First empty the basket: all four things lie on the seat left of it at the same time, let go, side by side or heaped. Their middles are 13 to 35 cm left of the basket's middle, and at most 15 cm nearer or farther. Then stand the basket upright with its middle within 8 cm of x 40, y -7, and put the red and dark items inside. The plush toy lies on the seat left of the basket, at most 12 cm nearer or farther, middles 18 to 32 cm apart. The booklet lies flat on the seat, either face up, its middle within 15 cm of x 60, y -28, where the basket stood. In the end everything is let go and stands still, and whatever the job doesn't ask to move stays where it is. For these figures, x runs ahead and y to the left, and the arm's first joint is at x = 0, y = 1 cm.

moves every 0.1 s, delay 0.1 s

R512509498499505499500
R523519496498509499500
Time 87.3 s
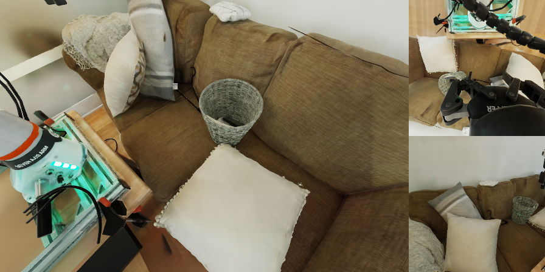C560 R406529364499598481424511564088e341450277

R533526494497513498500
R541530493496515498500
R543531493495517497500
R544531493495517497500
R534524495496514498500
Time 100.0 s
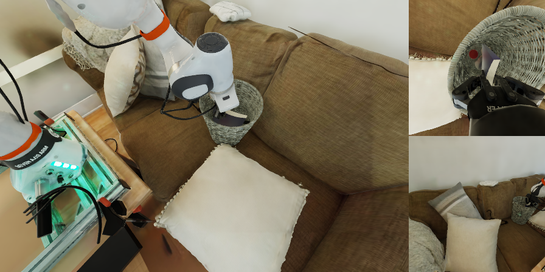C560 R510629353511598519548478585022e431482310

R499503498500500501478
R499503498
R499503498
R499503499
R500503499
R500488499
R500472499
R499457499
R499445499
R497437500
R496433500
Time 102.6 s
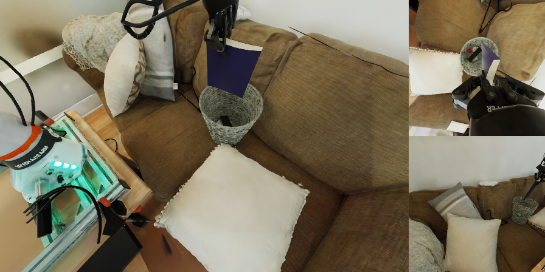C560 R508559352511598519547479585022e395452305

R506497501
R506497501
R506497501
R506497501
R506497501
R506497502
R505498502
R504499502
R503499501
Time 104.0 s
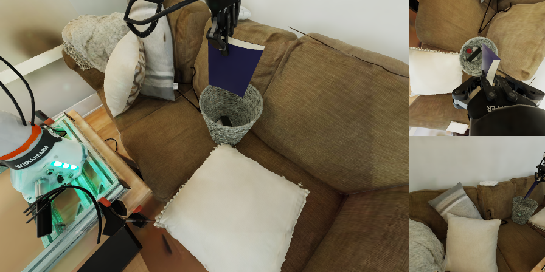C560 R509558352510598519548479585022e396452305

R488499509497496499490
R476498517495491497490
R467497523493487496490
R458496524492484495490
R453495522491483494490
R451494520491483493490
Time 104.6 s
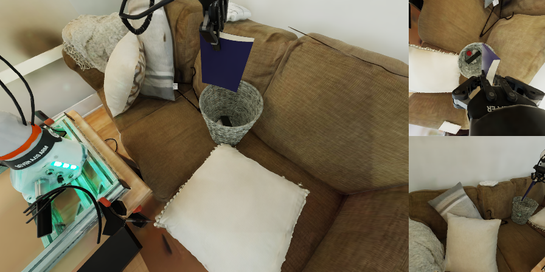C560 R502558361509598516538482591022e393451306

R463495510493488493490
R464495510493487493490
R464495511492486492490
R460495515492484491490
R468496512494487492490
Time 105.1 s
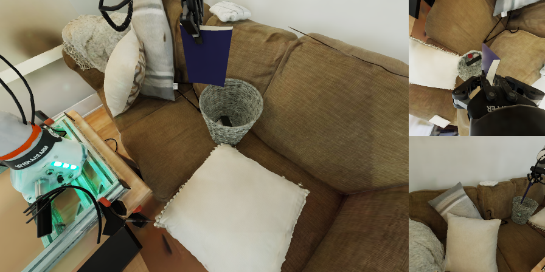C560 R489557369510599510521488597022e385449308

R466495513494487492490
R465495513493486492490
R461495516492484491490
R469496511494487492490
R468497512494486492490
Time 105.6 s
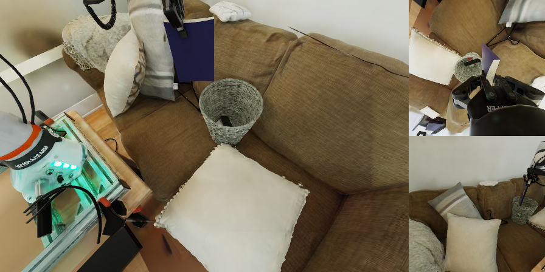C560 R477556377513599504504495600022e378447309

R467498512494485492490
R465500514493484492490
R463507516492480491490
R462514515490477490490
R473512508493482491490
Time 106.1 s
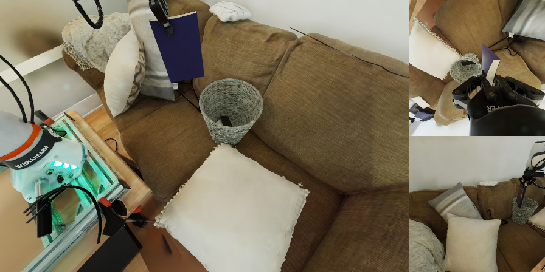C560 R465557385518598499485504599022e373446310

R479520503493481492490
R485526500492480492490
R488536497490477492490
R490545498490476492490
R492540500493480494490
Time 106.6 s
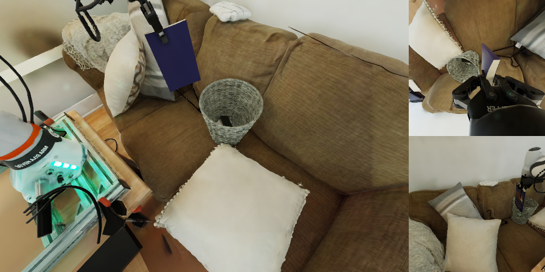C560 R458566386527596492463518591022e373447311

R493542501494481495490
R493543501493481495490
R494539501494483495490
R493543501494483496490
R493546502494482496490
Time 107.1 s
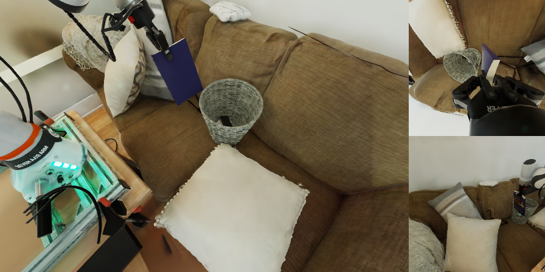C560 R458580385534593487445531577022e383449315

R493541502495483497490
R492544503496487496490
R493546504496491495490
R494549506496493494490
R494540507497495496490
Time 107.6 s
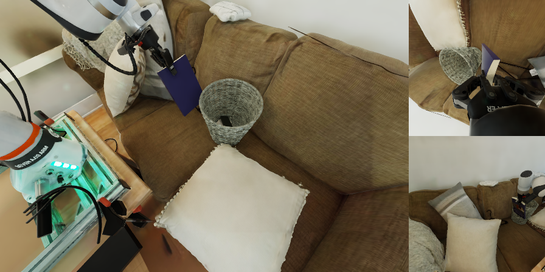C560 R458596383541590484436541565022e393454320

R496541506496496495490
R498542505495496494490
R499547504495496493490
R497541504496497495490
R497543504496497495490
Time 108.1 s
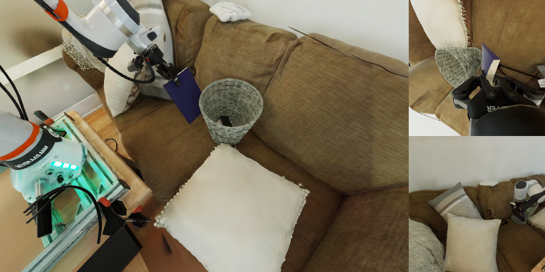C560 R458611382547586479436549560022e403462328

R498545503495496494490
R499549502495496493490
R496539502496496495490
R497538502498497497490
R499533501500497499490
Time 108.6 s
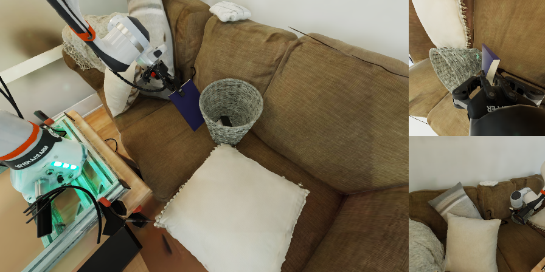C560 R460626381552581474439557555022e410473337

R500530499501497499490
R498522499501497499490
R496521500501497500490
R496518500501497500490
R495517499501497500490
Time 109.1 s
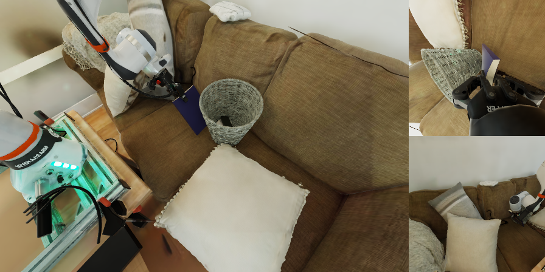C560 R462634381553581474439557555022e414480340

R495516499501497500490
R494515498501497500490
R494514498501497500490
R494514498
R495514498
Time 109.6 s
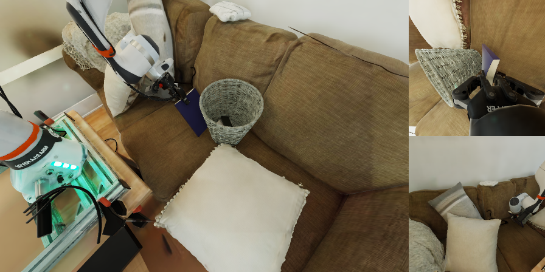C560 R463638380553581474439557555022e416483341

R494511498
R493508498
R493506498
R492504498
R492504499
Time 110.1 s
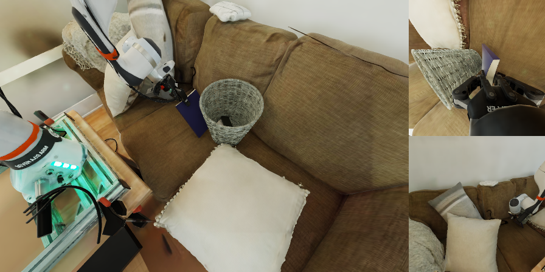C560 R464641380553581474439557555022e417485342

R492504499
R492504499
R492503498
R492503498
R492503498
R492502499
R492501499
R492501499
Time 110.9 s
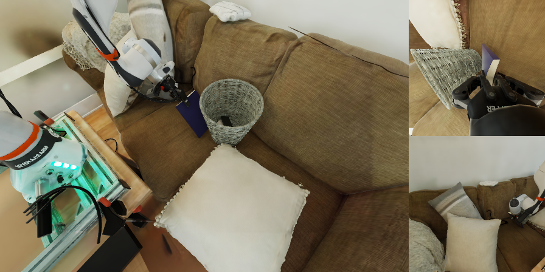C560 R464641380554580474439558554022e417486343

R492501499
R492501499
R492501499
R492501499
R492500499
R494500499
R495499499
R495499499
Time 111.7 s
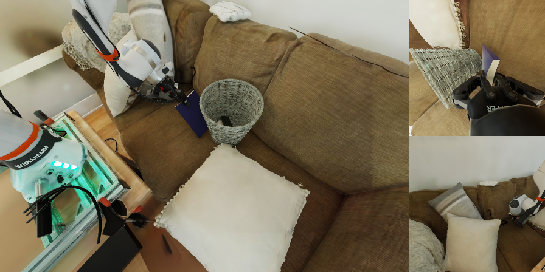C560 R463642380555580475439558553022e416486343

R495499499
R495499499
R495499499
R495499499
R496499499
R497499499
R498499499
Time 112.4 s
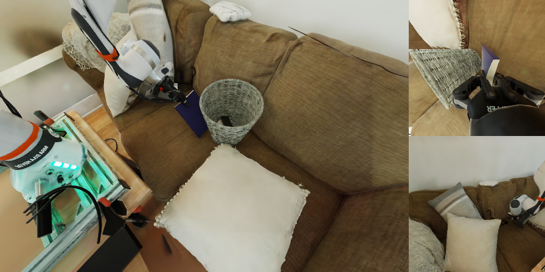C560 R462642380554581476438557554022e416485343

hold
hold
hold
hold
R501500500500500500540
R501500500500500500540
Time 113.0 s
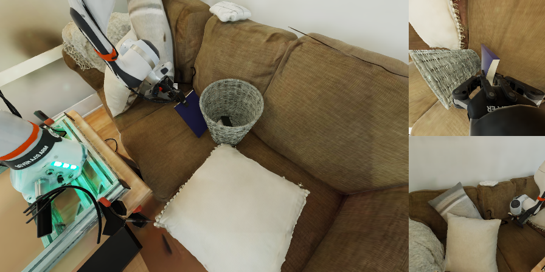C560 R461642380553581476438557554022e416485343

R501500500500500500540
R503499500499500499540
R503499500499500499540
R503499500499500499538
R503499500499500499529
